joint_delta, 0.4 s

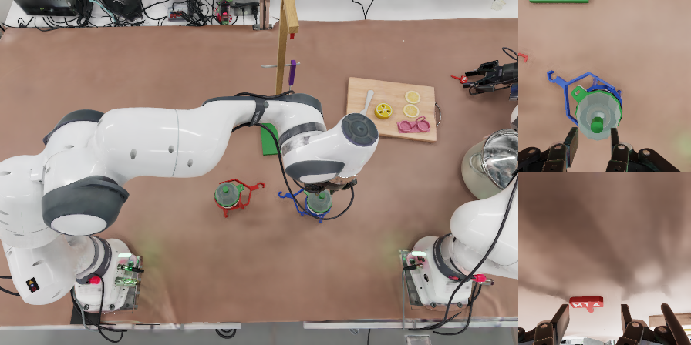R joints -31 68 -11 -56 60 98 54, 687 -796 20, 30 72 -62, -92 40 2, 56. L joints -60 32 -21 -85 11 116 -87, 167 -154 211, 0 0 -100, 8 -100 0, 35. Camera -92 24 1045, 36 1 -93, 0 -100 -1

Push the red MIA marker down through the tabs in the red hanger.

R496526502536507500506499 L500500500500494500500501
